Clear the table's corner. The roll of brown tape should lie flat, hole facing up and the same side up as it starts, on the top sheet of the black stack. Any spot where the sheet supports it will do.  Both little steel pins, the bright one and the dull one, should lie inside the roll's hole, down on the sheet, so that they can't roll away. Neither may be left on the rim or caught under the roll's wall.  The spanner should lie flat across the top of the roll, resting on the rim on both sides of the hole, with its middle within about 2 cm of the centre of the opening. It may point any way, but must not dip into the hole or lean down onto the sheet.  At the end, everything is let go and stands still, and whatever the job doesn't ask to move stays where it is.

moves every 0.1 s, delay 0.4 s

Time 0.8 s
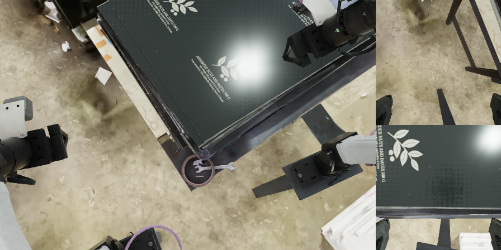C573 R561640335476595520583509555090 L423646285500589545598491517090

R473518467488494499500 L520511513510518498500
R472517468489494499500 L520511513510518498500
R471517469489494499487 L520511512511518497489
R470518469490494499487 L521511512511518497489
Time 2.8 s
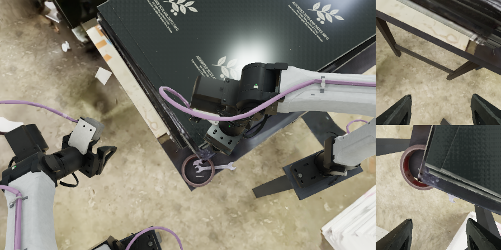C573 R517666287486598484555521581046 L446677291548571552583483447052

R471509473507499505494 L525511497512514493495
R477508477506499504500 L521507498509511493500
R478514482508501503500 L521506497511512493492
R480521485510503502500 L523507496514513493492
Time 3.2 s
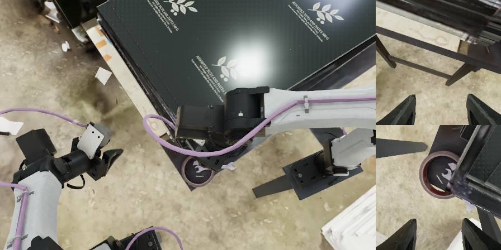C573 R508669278483598488550519584036 L451682291556564552576486436042

R481523486510503502500 L525509494513513492495
R485527489510503501500 L525508492513513492495
R488525496510504501500 L523504494513512493500
R492525501510505500500 L521502494513510493500
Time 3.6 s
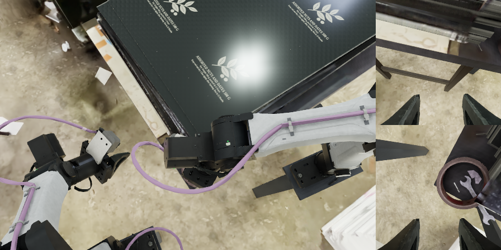C573 R503673270482598492547515587035 L455687289562559551569488429036

R496520503508504499500 L517499495510508494500
R500519504507503499500 L515497495509507494500
R501517505506502499500 L514497496508506494500
R502518504506502498500 L515498494507506493500
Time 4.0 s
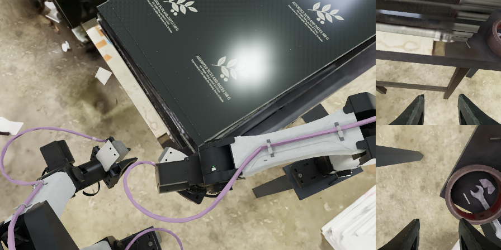C573 R499682266482598501549508587035 L461692286571552548560492420030

R502518503505502498500 L515499493506505493500
R502516503505501498500 L512497495505505493500
R503515503504501498500 L512496495505504493500
R502514503504501498500 L512496495504504493500
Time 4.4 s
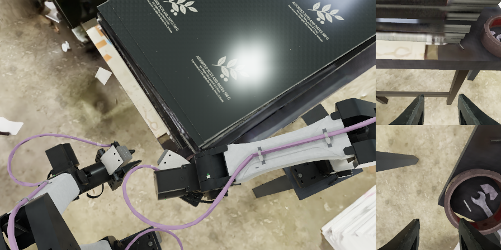C573 R498685266482598505550505586035 L463693285573548548557497418030

R503515503504501498500 L512496494504504494500
R503514503504500498500 L512496494504504494500
R504511503504500498500 L510495494503503494500
R503508502503500498500 L509495495502503494500
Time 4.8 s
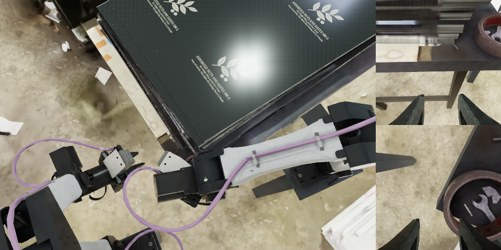C573 R498689266483598507551503586035 L465695284575545548554499416030

R503507502503500499500 L508495496501503494500
R504507502503500498500 L507495496501502494500
R504507502503500498500 L507494497500502494500
R504505502503500498500 L507493497500502494500
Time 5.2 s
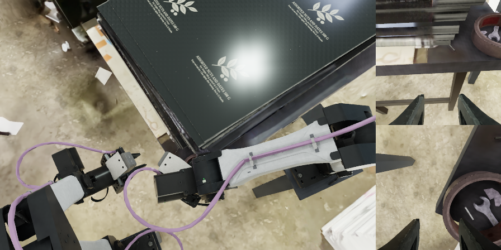C573 R498691266483598508552502586035 L466695283576544548553501415030

R503504502 L506495497500502494500
R503502502 L505496497499501496500
R502501501 L502498499
R502501501
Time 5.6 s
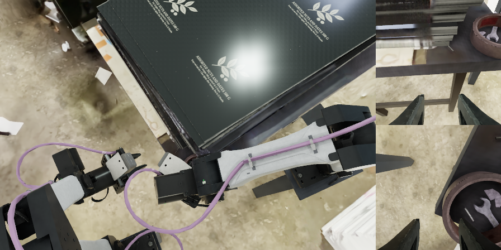C573 R498692266484598509551501586035 L467694283577542548552501414030

hold
hold
hold
hold
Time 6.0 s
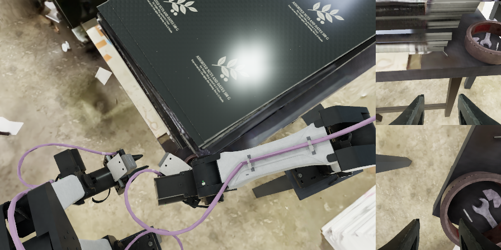C573 R498692267484598510551499586035 L468694282580539546551499414030

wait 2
R500505502
R499510504
R499515504
R496516503
R494515501
R492515501499500503500
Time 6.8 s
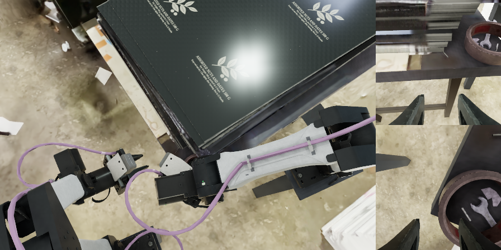C573 R499693267485598511551498586035 L468694282580539546551498414030

R492509500499500503500
R492504500499500503500
R492499500499500503466
R493498501499500503466
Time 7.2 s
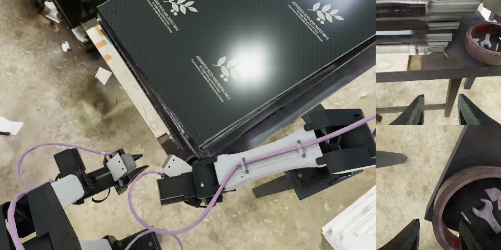C573 R501700267487599511551497586035 L468693282580539546551499414030

R495498501499500503486
R495498501499500502492
R495498501499500502492
R495498501499500502492
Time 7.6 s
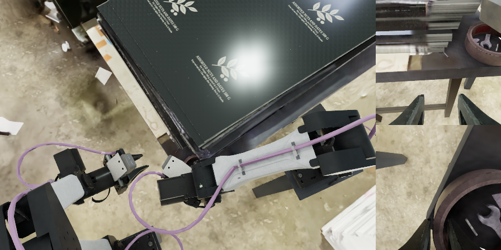C573 R500701267487599511551497586012 L468693282580539546551499414030

R495493499
R495488498498499502492
R492483485496495503492
R489478473493491503492
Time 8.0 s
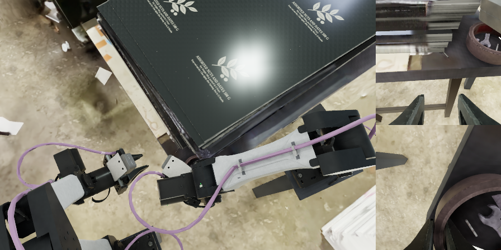C573 R500701267487598511552497586010 L468693282580539546551499414030

R485469458491485505492
R485463448490480505492
R490452454495477506492
R494443467500477506492
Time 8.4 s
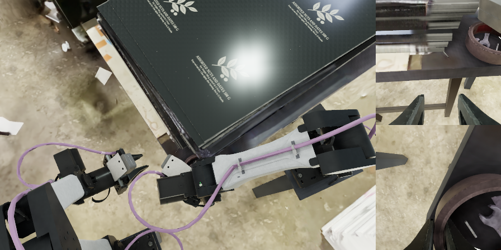C573 R499700267485598509550499586010 L468694282579539546551499414030

R500438496507481506492
R504433517512485506492
R508442533514489503492
R510454540513492499492
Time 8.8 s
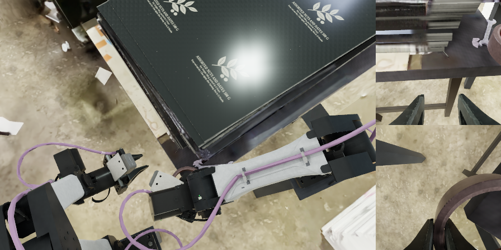C573 R493692255478598501535507593010 L468694282579539546551499414030

R509469536511495497492
R511479534508496495492
R511481527505496494492
R510481524502496495492
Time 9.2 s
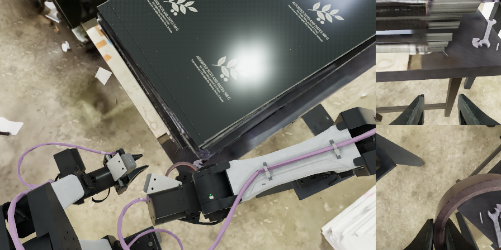C573 R492677258473596505521501598010 L468694282579539546551499414030

R506481515501497498492
R507485511500498498492
R507486507499498498492
R507485507498498499492
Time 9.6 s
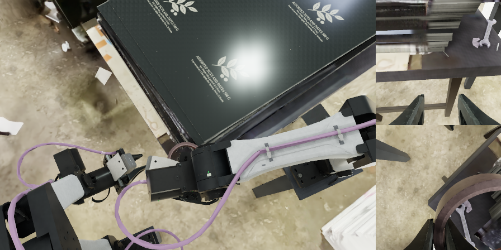C573 R494673269479597511518492598010 L468694283579539546551499414030

R505485506498498499492
R504485505
R505484503497498500492
R505485503497498501492
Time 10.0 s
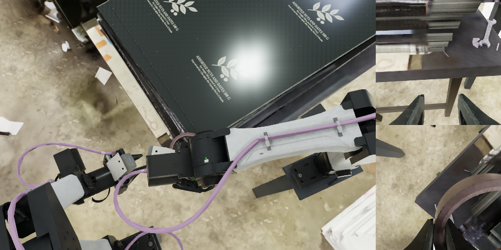C573 R496673274483598513517490598010 L468694283579539546551499414030

R505485504497499501492
R504484502497499501492
R505485499
R505485496
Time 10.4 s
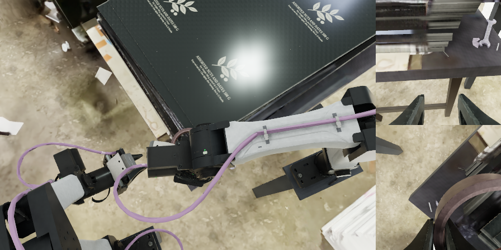C573 R497673277485598512517491598010 L468694283579539546551499414030

R504485496
R504485496
R503485496
R502486496
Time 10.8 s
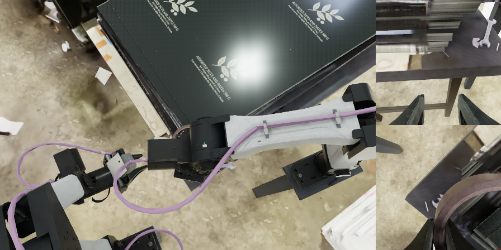C573 R497673279486598511517491598010 L468694283579539546551499414030

R500490497
R500495498
hold
hold
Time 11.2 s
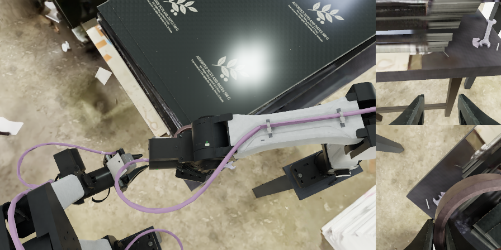C573 R498671278485598510517493598010 L468694283579539546551499414030

hold
hold
hold
R503499510500500499492 L505502501497501504500
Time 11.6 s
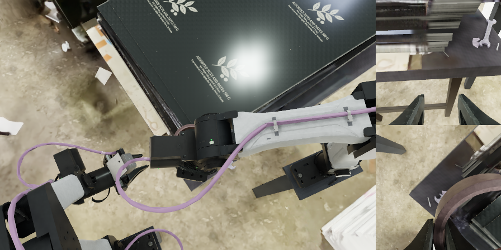C573 R498669278484598509517494598010 L468694283579539546551499414030

R507497520499500497492 L509505503495501508500
R513496531497501495492 L511505504493501511500
R518494539496501495492 L509507504492498511500
R520493536495500496492 L506510502491496509500
R520495535495499499492 L506511501491494508500
R521499534495499501492 L506511501492494508500
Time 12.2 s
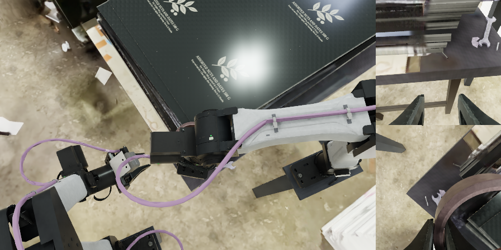C573 R499669281486599508517494598010 L470693283579543544549501413030

R521504532495499501492 L505509502494494508500
R516507531496499504492 L505507503495492508495
R511509530496498506492 L506508504495490509495
R506515518497497505492 L507507504495488509500
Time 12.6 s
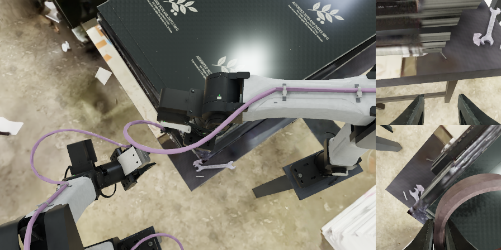C573 R504666295487599505521497598010 L474694284574553541549500413030

R501519508498497504492 L506506505496486508500
R497522499499497503492 L504505507497484507500
R496522496499497502492 L504504507498483506500
R496515497 L504502509500482505500
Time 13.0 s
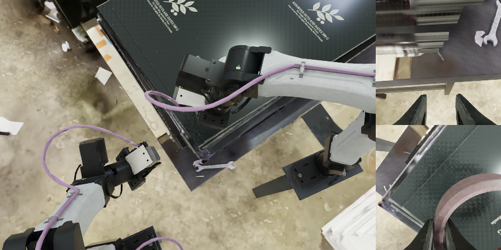C573 R511667308484599502524502597010 L478696284567562542553501415026

R496509497 L504501510501481503500
R497506497499499501522 L503500510502480502500
R499507496499499500522 L503500510502480500500
R500507496498499500517 L502500510502479499500
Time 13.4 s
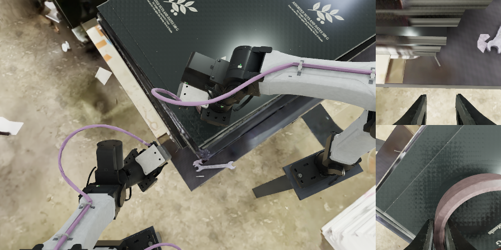C573 R511672308482598502522502598010 L482697284558567546561502421026

R501506496 L501500509501478498500
R501496497 L501501510501478498500
R500486498 L500502511501479497500
R500482499 L498502512501482498500
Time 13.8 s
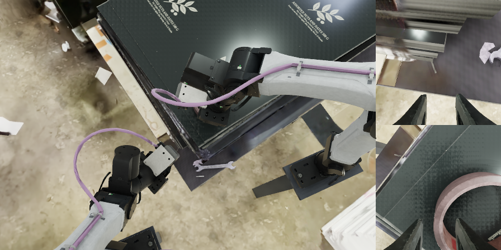C573 R510672309481598502522502598029 L486698284551569552570502428026

R500479500 L496504511501486498500
R501481500 L496504511502490499500
R503483499 L498502511503493499500
R503484499 L499501510503495500500
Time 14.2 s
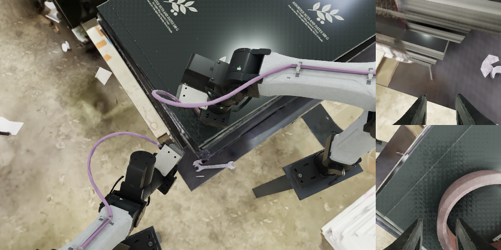C573 R511672308481598500521504598030 L489698285543569558580500440026

R503487499 L500499509504496500500
R502487500 L499497509504497500500
R501486500 L499497508504497500500
R501485500 L499496508504497500500
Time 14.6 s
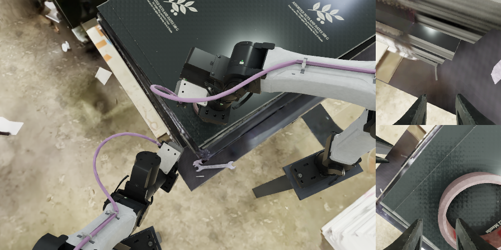C573 R510668308480598500521504598030 L488701286539571559584498447026

R501488500 L499497507504498500500
R502492500 L499497507503498500500
R502495500 L499498505503498500500
R501495500 L499498504
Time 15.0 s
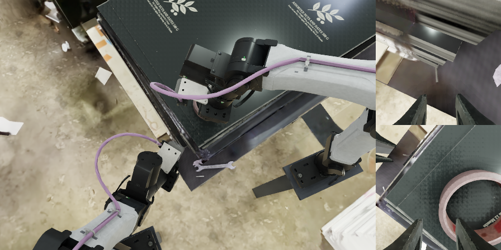C573 R510664308480598500521504598030 L488701287538570560585498448026

R500495500 L499498502
R500495500
R500497500
L500501498
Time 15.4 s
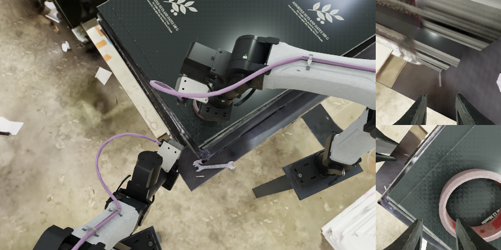C573 R510664308481598500521504598030 L488701288537569562586500449026

L500501498
L500501498
L500501498
hold
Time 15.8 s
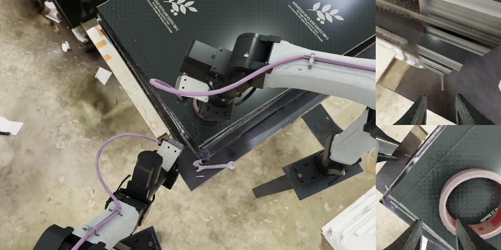C573 R511662308481598500521504598030 L488700289537568564586500450026

L500501498
hold
hold
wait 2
L502500503500499500495
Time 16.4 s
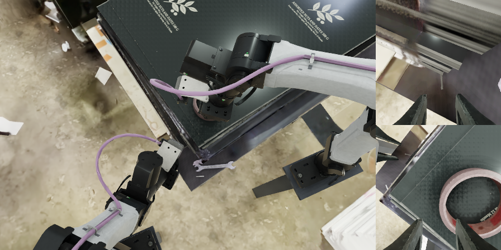C573 R511662308481598500521504598030 L488700289537568563586500450026

L504500506499497500495
L505502509500497500494
L505503513500497500500
L504504514
L505501515
L505502512
L504504509
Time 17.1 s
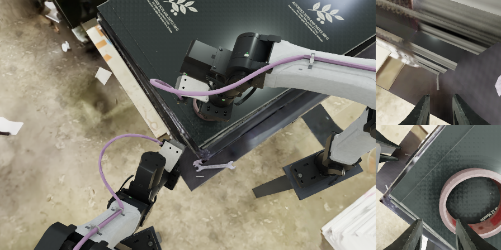C573 R511662308481598500521504598030 L489702289536570562587499450018

L502504507
L501504504
L500504502498499501495
L500504502498499501495
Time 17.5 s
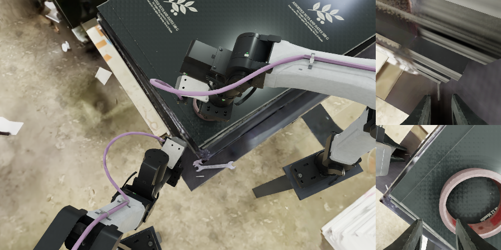C573 R511662308481598500521504598030 L491702291536568564587500451018

L500504502498500501493
L500504501498500501494
L500504501498500501495
L499504499498500501495
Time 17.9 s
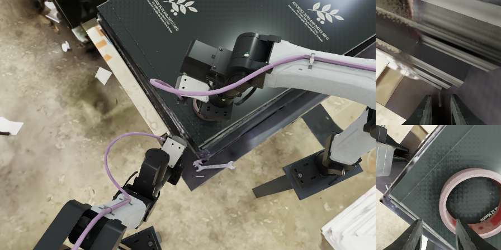C573 R511662308481598500521504598030 L491702292535567565588500452015

L499504498498500501495
L499504497
L499504497
L499504497
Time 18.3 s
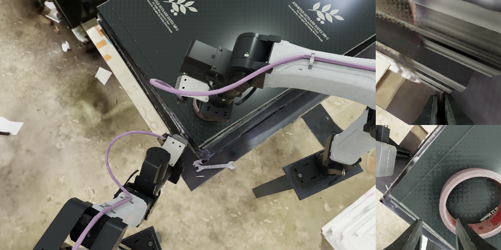C573 R511662308481598500521504598030 L491702293535567565588500453003

L499504497
R506492505499502500500 L498499495
R511483510498504501500 L497494493
R523481518496509501500 L494491491
R534482523494512501500 L493488491500499500500
R541485523493513501500 L493486494502498499500
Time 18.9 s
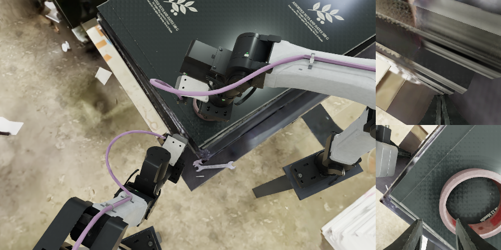C573 R510662308481598500521504598030 L491702294535567565588501453001

R543487520493513501500 L490483500503494500500
R544490517494512499500 L485479506504490500500
R544490516494512499500 L481476512504486500500
R533494509495508498500 L485477514505488500500
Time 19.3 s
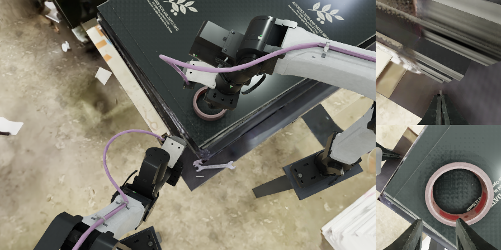C573 R515657314478597500530507595030 L490701291534570563588500453001

R534493508496508498500 L486471520507487499500
R536492510497509499500 L487465523508486499500
R541489514498512500500 L485458527509484499500
R534491510499509500500 L488462524509487499500
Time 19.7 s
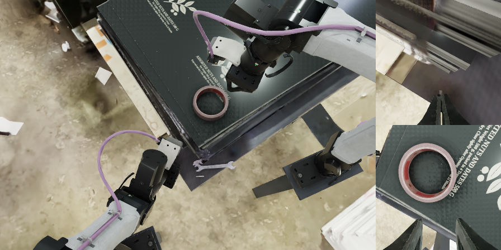C573 R528651323474597500546512588030 L486698290527572564591501460001

R533492508499509499500 L492461523509489498500
R535494510499510499500 L495460523508490498500
R538493513500512500500 L497453526510490498500
R542489516503514501500 L502449529510491498500
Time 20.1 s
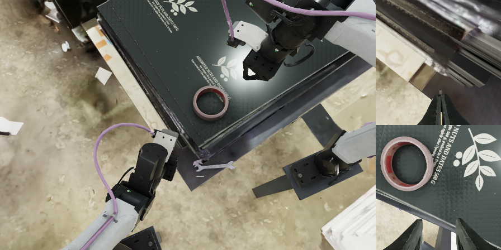C573 R538647329473596504557513581030 L483691295520570569595503470001

R541488514504514501500 L504453526509491498500
R540489514504514500500 L506458523507492499500
R541490515505514499500 L509465522505493499500
R541490517506514499500 L511470521503494500500
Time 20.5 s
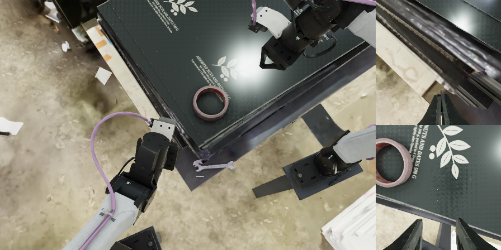C573 R546644333472596508565512575030 L483684300515568571597503476001

R537489516507513499500 L510473519503494500500
R537487516508513499500 L516473521502495500500
R537486518510513499500 L520472523502495499500
R536485519510513498500 L527472525501497498500
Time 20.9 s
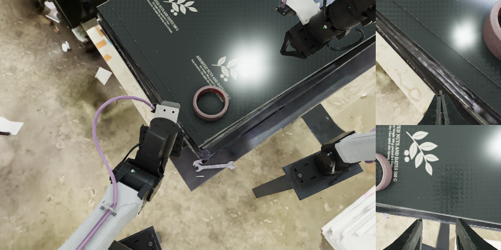C573 R559639340472594520578510562030 L486673307511567574598504482001

R533485518511512498500 L530473525500498496500
R525487515509509498500 L530478523498499496500
R521490512508507499500 L530482521497500497500
R514492508506504499500 L520487514498500497500
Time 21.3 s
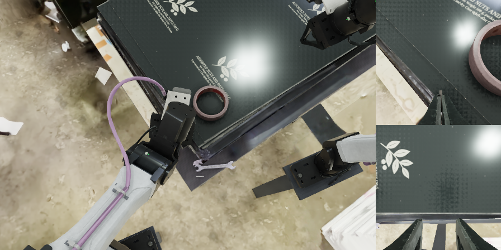C573 R570635344476592530587507549030 L494668313509569572598505483001

R509494505505502499500 L519490511498501498500
R505496503504501498500 L519492510497501498500
R505496503504501498500 L522490513498501498500
R505496503503501499500 L521492512499501497500
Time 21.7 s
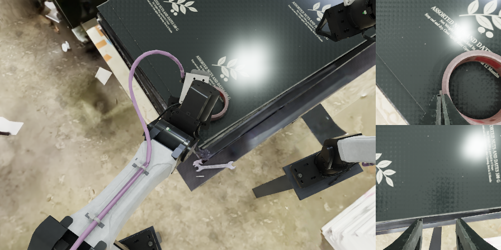C573 R576633348479591537591504542030 L504665319510573568598503482001

R505496503503501499500 L516494509499501497500
R504497502 L513495508
R503498501 L512494508501500498500
R502499501 L512492508502500498500
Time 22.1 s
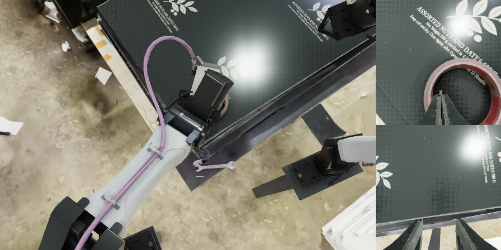C573 R577632348480590538591503542030 L509666321510577563598503481001

L510492508503500497500
L508494508503500497500
L507495508504500497500
L507494508504500497500
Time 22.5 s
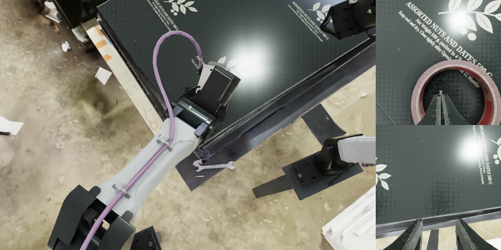C573 R578631348481589540591501541030 L511668322510580559598503480001

L506492508504500497500
L506489508505500496500
L506488508505500496500
L506488508505500496500
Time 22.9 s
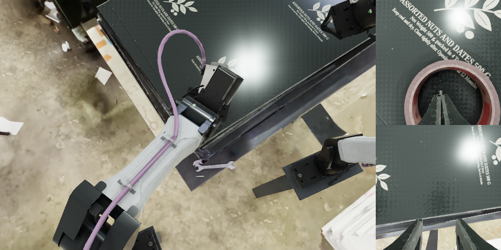C573 R578631348481589541591501541030 L512669322509581558598503480001

L506488508505499496500
L506488508505499497500
L505489507505500497500
L504491505504500498500
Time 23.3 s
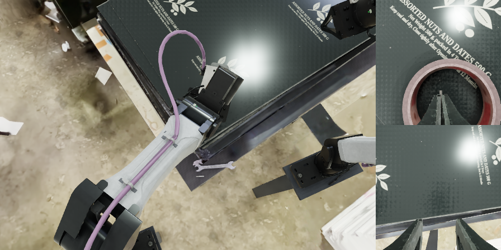C573 R578631348481589541591501541030 L512670322510581558598503479001

L501495503
L500497501
L499498500
L499498499
